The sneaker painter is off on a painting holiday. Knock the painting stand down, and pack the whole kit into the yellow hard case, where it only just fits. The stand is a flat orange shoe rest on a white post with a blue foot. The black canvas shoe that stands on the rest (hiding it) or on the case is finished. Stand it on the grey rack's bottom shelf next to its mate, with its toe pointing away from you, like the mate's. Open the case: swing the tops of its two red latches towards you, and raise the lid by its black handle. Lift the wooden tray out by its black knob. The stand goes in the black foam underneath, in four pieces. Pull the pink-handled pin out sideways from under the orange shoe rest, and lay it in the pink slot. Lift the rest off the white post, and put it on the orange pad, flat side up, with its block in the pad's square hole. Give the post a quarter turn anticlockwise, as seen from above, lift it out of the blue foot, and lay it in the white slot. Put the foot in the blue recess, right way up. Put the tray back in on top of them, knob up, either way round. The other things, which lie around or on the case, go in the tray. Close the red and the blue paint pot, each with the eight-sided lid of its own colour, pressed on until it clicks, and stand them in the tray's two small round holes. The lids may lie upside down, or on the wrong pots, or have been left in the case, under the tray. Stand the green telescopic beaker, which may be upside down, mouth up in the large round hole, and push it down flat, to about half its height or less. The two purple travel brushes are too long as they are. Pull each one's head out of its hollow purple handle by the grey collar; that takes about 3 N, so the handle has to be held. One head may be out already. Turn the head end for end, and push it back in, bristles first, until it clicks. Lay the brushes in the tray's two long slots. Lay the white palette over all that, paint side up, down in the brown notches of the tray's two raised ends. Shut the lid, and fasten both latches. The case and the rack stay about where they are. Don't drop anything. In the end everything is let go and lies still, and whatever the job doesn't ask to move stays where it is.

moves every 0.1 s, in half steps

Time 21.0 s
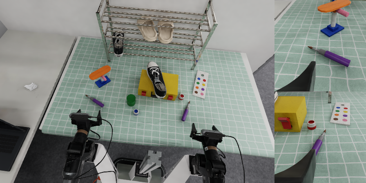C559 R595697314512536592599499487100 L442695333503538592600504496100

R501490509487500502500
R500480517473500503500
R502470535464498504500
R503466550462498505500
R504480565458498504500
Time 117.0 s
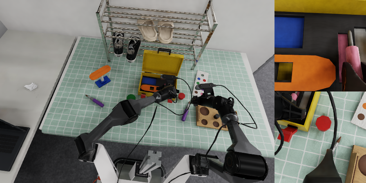C559 R593692351494584553599499512056 L556717383513582557598497482016

L494520506
L492520504
L493520502
L494520500
L494520500
L494518500
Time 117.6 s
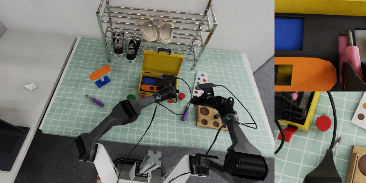C559 R593692351494584553599499512056 L556718384512581557598498482016

L494514500
L496508499
L498504499
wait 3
L498500499
L496500499
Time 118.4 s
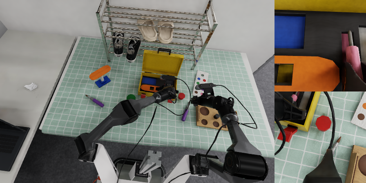C559 R593692351494584553599499512056 L555720384511582557598499482016

L496500499500500500514
L498498499500500500508
L498498499498498499505
L498496499
L498496499
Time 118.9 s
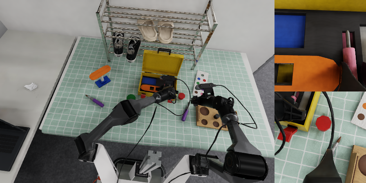C559 R593692351494584553599499512056 L555720384511582557598499482023

L498496499
L498496499
L502474494501500498500
L503452491501500496500
L477442494501506496500
L451436500501510496500
L448448503501512498500
L441466511501514498500
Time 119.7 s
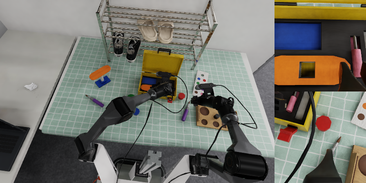C559 R593692351494584553599499512056 L547710384512582556598499480023

L435478511501518498500
L430482511501520498500
L428480512501522498540
L427478514501522498540
L429478513501522498540
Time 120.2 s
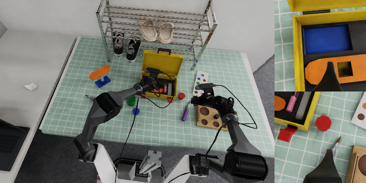C559 R593692351494584553599499512056 L530707387517583553595500469063

L429478513503520499521
L428478512503520499509
L428478512503520499500
L428476512501520498500
L428476512503520497500
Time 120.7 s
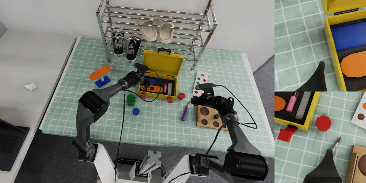C559 R593692351494584553599499512056 L512703390522584549591501458078

L428476512503520497500
L425478513503520499500
L425478513503520499500
L425478513503520499500
L424478511502520501500
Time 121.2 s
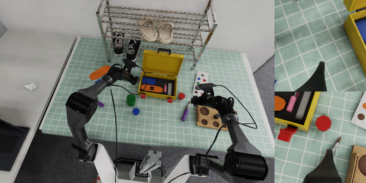C559 R593692351494584553599499512056 L495699393528584546585500448078

L423480508499520502500
L423480508499520502500
L423480508499520502500
L422478510500520500500
L425474513502520501500
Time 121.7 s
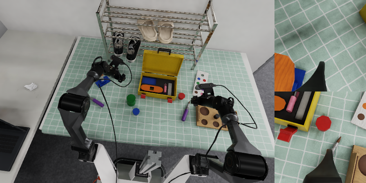C559 R593692351494584553599499512056 L477697395532586540578500438078

L425470513502520501500
L427470514504520501500
L425474513502520501500
L427482514500520500500
L433490514500518500500
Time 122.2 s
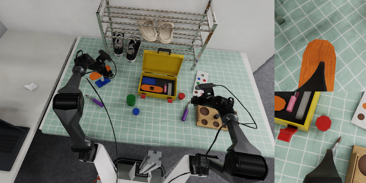C559 R593692351494584553599499512056 L460691398536586537570501429078

L445496512498516499500
L456498510498514499500
L472498507499510497500
L479500505499508497500
L483502507501506498500
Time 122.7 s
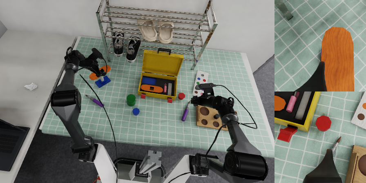C559 R593692351494584553599499512056 L450690399538586534565501424078

L485502507501506498500
L487502506501506498500
L489502507499506497500
L491502507499506497500
L489502507499506497500
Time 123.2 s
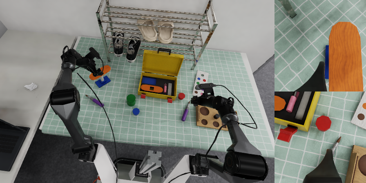C559 R593692351494584553599499512056 L446690400538587533563502422078

L494502506
L501502504
L505502504
L507502505
L507502505
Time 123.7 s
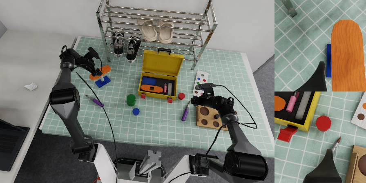C559 R593692351494584553599499512056 L445690400538587532562501422078

L507502505
L506502502
L504500501
hold
hold
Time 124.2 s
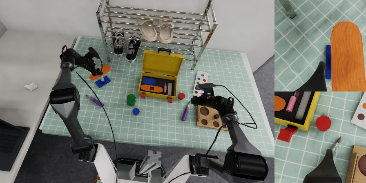C559 R593692351494584553599499512056 L446690401540586532562501421078

hold
L506516502
L509526503500498500500
L509534505
L509536505500496500500
L507528505
L508524503
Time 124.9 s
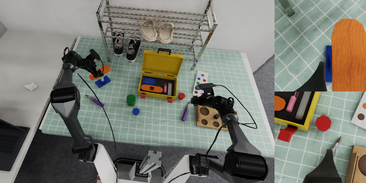C559 R593692351494584553599499512056 L447695401540586532563500422078

L508522503500496500500
L508524503
L508526503
L508524503
L506518502
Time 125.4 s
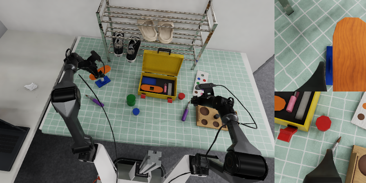C559 R593692351494584553599499512056 L447698402540586532564500423078

L504512499
L503508499
L503508499
L503506499500498500460
L503506499500498500460
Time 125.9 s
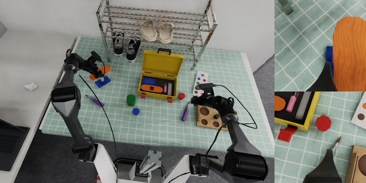C559 R593692351494584553599499512056 L448699402540586532564499423064

L503506499500498500460
L502504501501500503460
L501504498499500502460
L501504498499500502460
L499504497
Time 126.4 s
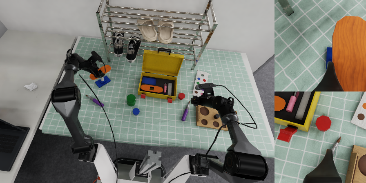C559 R593692351494584553599499512056 L448699402540586533564500423056

L499504497
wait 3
L499492497502500501490
L498480499504500501490
L500472500506500500490
L500462500510500501490
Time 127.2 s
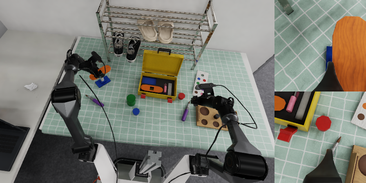C559 R593692351494584553599499512056 L448699401539586533564501423056

L502452501513500500490
L501446504513500500490
L498454506511500500490
L500464506508500501490
L525470501508508503490
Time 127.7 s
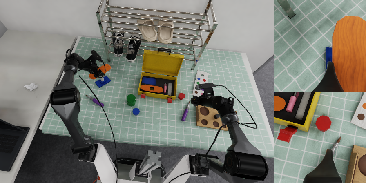C559 R593692351494584553599499512056 L449695401538585535564504423056

L551472495509514503490
L573476492511520504490
L588484487509524503490
L595490485508526503490
L570488489506520502490
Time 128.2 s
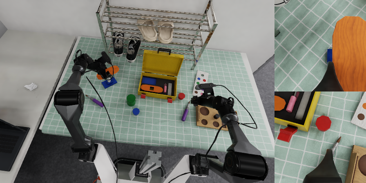C559 R593692351494584553599499512056 L463696399540586533552508415056

L568492488506518502490
L572494490508520503490
L583500487508524503490
L568496488506520502490
L569500486504520501490
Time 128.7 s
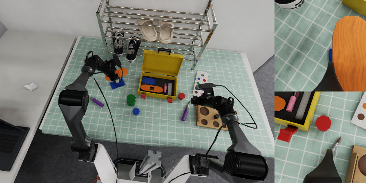C559 R593692351494584553599499512056 L476697396542586530540513409056

L575504487504520501490
L586508486505522504490
L568506488504518501490
L570512489501520503490
L575518487499522504490
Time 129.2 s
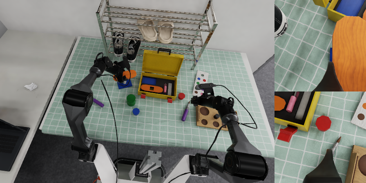C559 R593692351494584553599499512056 L489697394543585529529518406056

L589522483501524504490
L572524483499520504490
L573530480496520505490
L576536478494522506490
L588540474493526508490
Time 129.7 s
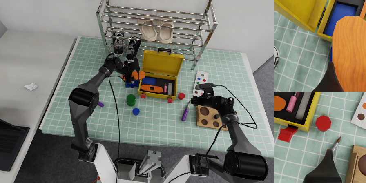C559 R593692351494584553599499512056 L502696394544585528515524404056

L571540473491522507490
L587546465490522505490
L604556459488524504490
L614564454485528505490
L591568454483522507490
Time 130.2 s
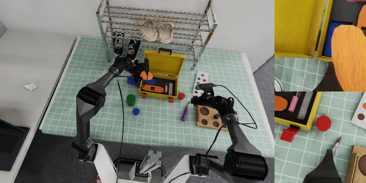C559 R593692351494584553599499512056 L517695393546584528501531405056

L578572454480520508490
L567572456481518510490
L560570456481518510490
L552564457481516512490
L540558459480512510490
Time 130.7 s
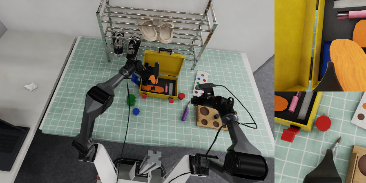C559 R593692351494584553599499512056 L530700391547585524490532406056

L527550461480510510490
L522554461480508508490
L522560461478508507490
L522564461478508507490
L522568461478506507490
